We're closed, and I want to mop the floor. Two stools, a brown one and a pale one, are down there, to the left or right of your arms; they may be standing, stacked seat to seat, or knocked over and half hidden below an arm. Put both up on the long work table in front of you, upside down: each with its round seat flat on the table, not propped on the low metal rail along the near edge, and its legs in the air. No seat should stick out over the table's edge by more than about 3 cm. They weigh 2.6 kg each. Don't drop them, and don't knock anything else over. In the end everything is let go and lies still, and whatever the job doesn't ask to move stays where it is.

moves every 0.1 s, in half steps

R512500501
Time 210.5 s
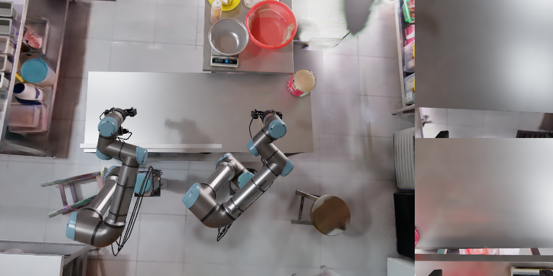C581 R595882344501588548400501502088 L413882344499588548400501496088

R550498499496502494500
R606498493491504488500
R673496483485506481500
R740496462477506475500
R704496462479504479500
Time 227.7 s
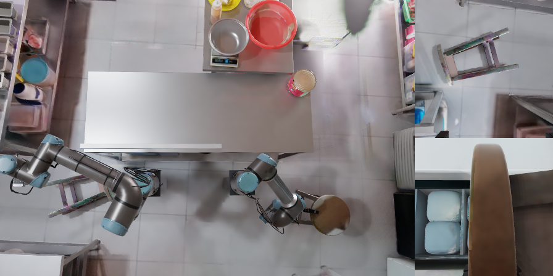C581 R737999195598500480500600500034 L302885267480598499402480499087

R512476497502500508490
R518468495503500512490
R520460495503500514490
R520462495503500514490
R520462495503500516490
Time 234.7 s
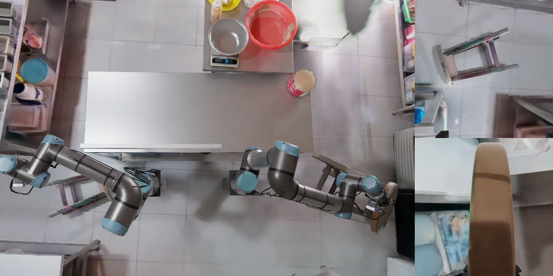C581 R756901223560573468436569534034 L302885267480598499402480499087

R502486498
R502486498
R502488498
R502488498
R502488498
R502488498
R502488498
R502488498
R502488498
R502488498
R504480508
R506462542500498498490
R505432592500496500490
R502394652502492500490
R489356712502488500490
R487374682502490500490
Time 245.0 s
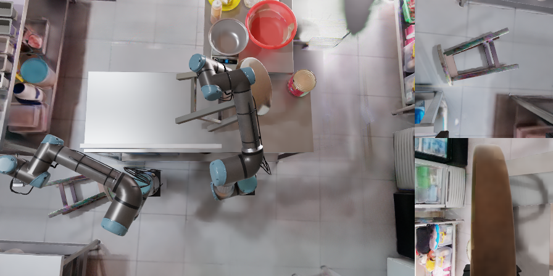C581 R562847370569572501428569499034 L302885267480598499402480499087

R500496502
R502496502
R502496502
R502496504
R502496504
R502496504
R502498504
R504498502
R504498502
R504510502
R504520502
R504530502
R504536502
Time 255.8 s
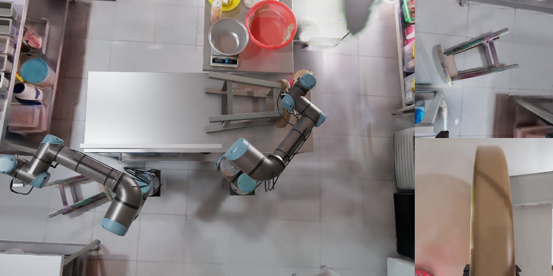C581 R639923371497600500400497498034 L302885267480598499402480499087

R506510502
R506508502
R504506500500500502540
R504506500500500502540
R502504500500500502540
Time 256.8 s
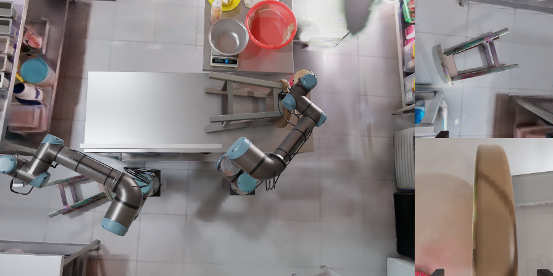C581 R640924372495600500400495498086 L302885267480598499402480499087

hold
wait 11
R504470502
R508406504
R510340503
R508324498
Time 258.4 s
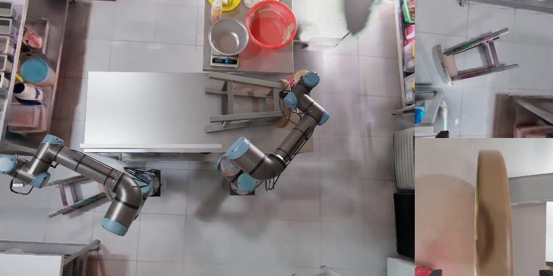C581 R641915372495600500400495498088 L302885267480598499402480499087

R504356496
R502404496
R500446498
R500472498
R500486500
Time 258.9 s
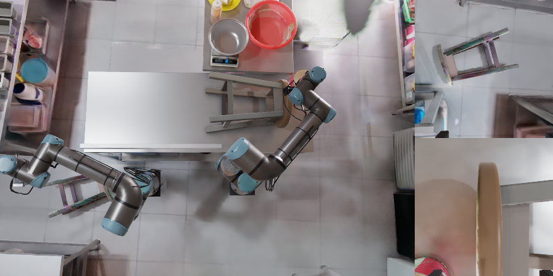C581 R641901372495600500400495498088 L302885267480598499402480499087

R500492500
R502496500
hold
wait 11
R480502507
R427506520
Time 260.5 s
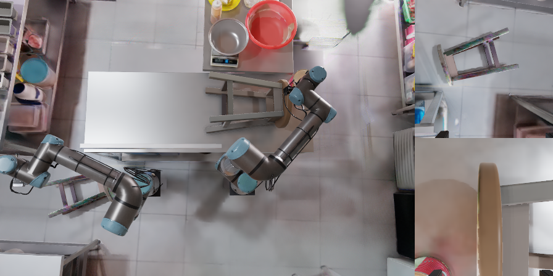C581 R641900372495600500400495498088 L302885267480598499402480499087

R350512539
R263516546
R292512540
R236516529
R301512516
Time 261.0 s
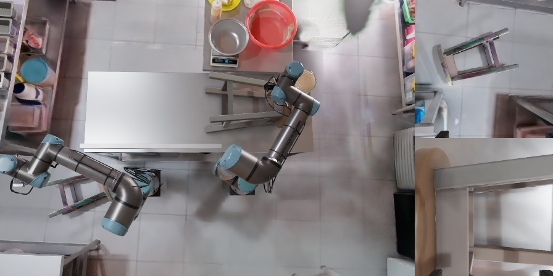C581 R612903378495600500400495498088 L302885267480598499402480499087

R252516502
R219520480
R269516478
R258518460
R280518449
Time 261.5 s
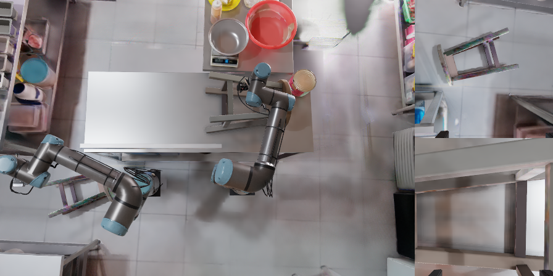C581 R576906376495600500400495498088 L302885267480598499402480499087

R316516451
R368510461
R419506474
R457502484
R478498491
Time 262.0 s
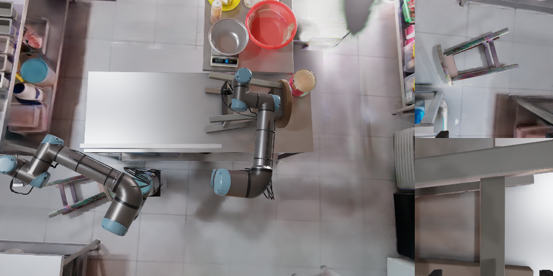C581 R557908371496600500400495498088 L302885267480598499402480499087

R490498496
R494498498
R496498500
hold
hold
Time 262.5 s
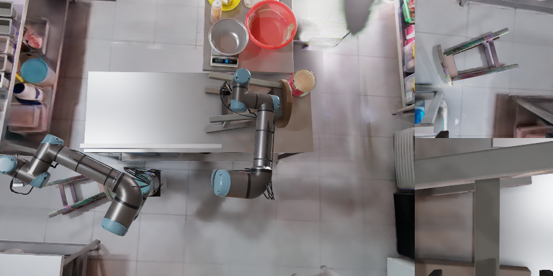C581 R556908370495600500400495498088 L302885267480598499402480499087

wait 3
R502524502
R500580506
R496636502
R494652500500500502500
R494624498
R496584496
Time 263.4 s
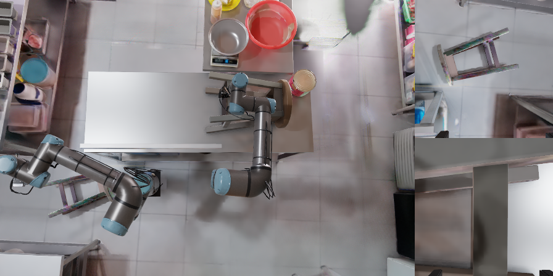C581 R556923371495600501400495498088 L302885267480598499402480499087

R496548496
R498526496
R500514498
R500508498
R500504500
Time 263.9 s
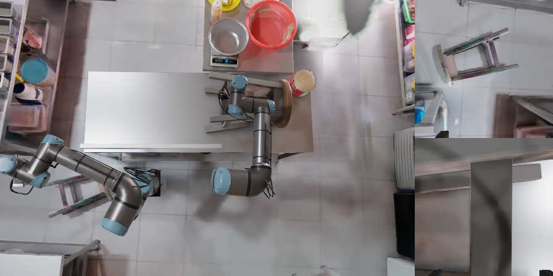C581 R555928371495600500400495498088 L302885267480598499402480499087

hold
hold
hold
hold
R500498500500500500460
R500498500500500500460
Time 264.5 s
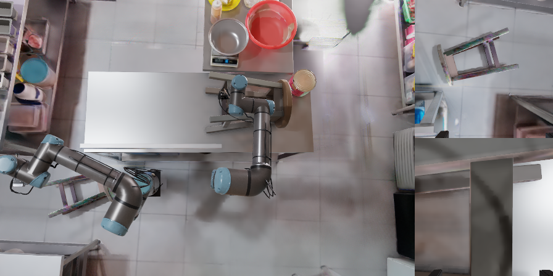C581 R555928371495600500400495498088 L302885267480598499402480499087

R500498500500500500460
hold
R500498500500500500460
R500500500500500500460
R500500500500500500460
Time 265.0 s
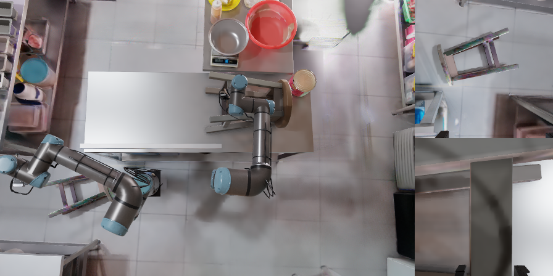C581 R555928371495600500400495498040 L302885267480598499402480499087

R500500500500500500460
R500500500500500500468
R500500500500500500470
R500500500500500500470
R500500500500500500470
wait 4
R492490500500500504490
R484480499500500506490
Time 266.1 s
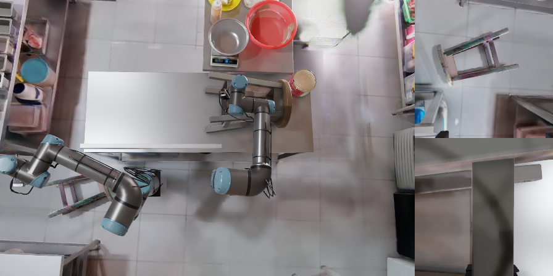C581 R555928370494600500400494498031 L302885267480598499402480499087

R478472499499500510490
R474462501499500512490
R472458501501500514490
R470456500501500514490
R470454500501500514490
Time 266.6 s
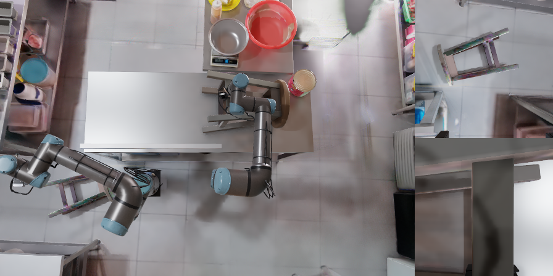C581 R551923370488599499401488498031 L302885267480598499402480499087

R472456501501500512490
R470458500501500512490
R470458502501500514490
R468458502501500514490
R466458502501500514490
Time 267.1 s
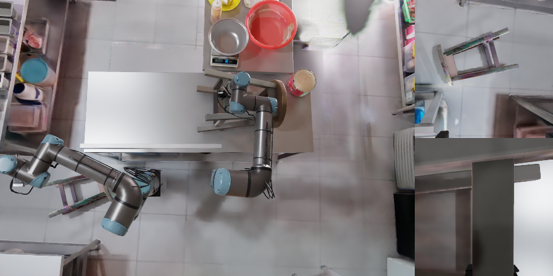C581 R547918370481598499402481499031 L302885267480598499402480499087

R464458500501500514490
R464458500501500514490
R464458500501500514490
R468462500501500512490
R468464500501500512490
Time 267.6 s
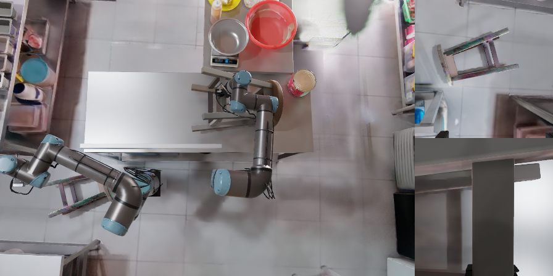C581 R542912370474597499403474499031 L302885267480598499402480499087

R466464500501500514490
R464464500501500514490
R462462500501500514490
R460462500501500514490
R460462500501500514490
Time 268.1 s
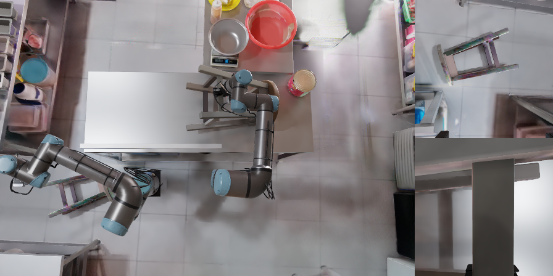C581 R537908370468595499405468499031 L302885267480598499402480499087

R460462500501500514490
R466466500501500512490
R464468500501500514490
R462468500501500514490
R460468500501500514490
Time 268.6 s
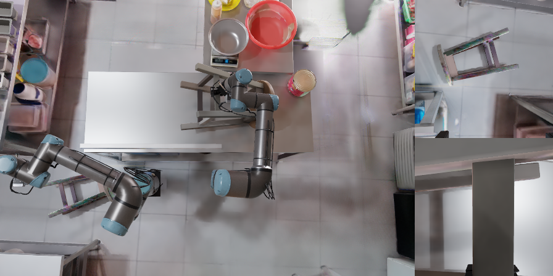C581 R531903370461592499408461499031 L302885267480598499402480499087

R458466500501500514490
R456466500501500514490
R456466500501500514490
R456466500501500516490
R464472500499500512490
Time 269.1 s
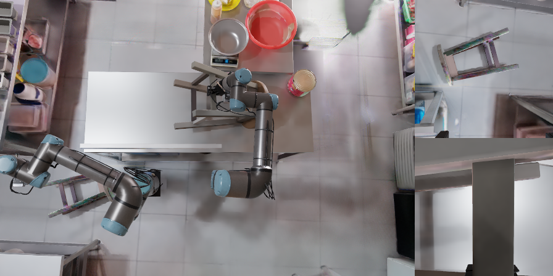C581 R525899370454589499411454499031 L302885267480598499402480499087

R462474500499500514490
R462476500499500512490
R458476500499500514490
R456474500501500514490
R454474500501500516490
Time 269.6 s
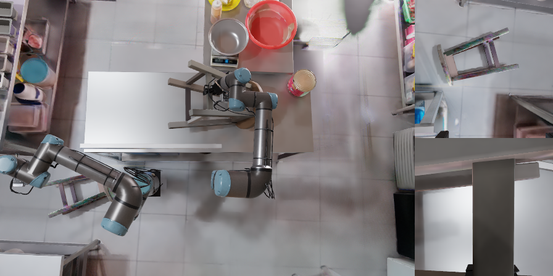C581 R519896370449586498414448499031 L302885267480598499402480499087

R452474500501500516490
R452472500501500516490
R460478500501500512490
R464474502501500516490
R466468502501500520490
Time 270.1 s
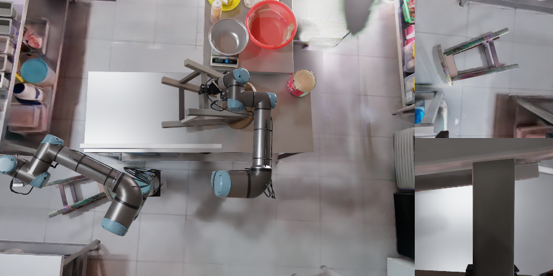C581 R513892370442582499418442499031 L302885267480598499402480499087

R470468502501500522490
R488468501501500524490
R506472500501500522490
R524474501501500522490
R534476500501500522490
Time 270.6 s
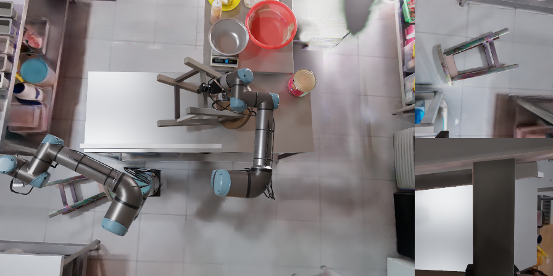C581 R512888370433574498426433499031 L302885267480598499402480499087

R530480500499500518490
R532482500499500516490
R534486500499500514490
R540486500499500514490
R544486500501502514490
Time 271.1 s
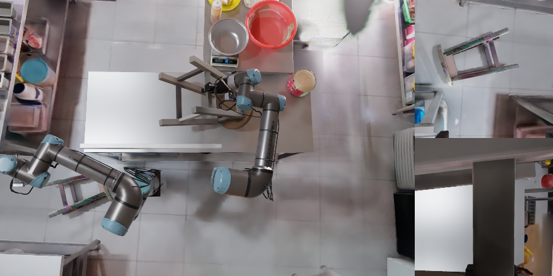C581 R518886370427569498431427499031 L302885267480598499402480499087

R546488500501502514490
R546488500501502514490
R536490500501500510490
R536492500501500510490
R538492500499500510490
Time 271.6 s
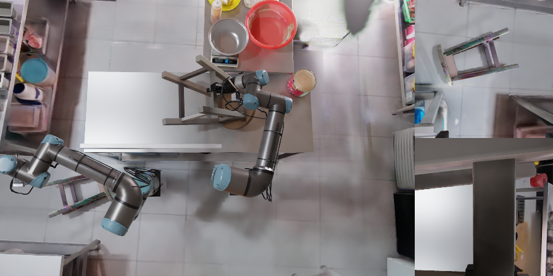C581 R524885370423564499436423499031 L302885267480598499402480499087

R542494500499500512490
R546494502499500512490
R548494502499500514490
R550494503499500514490
R540496502499500512490
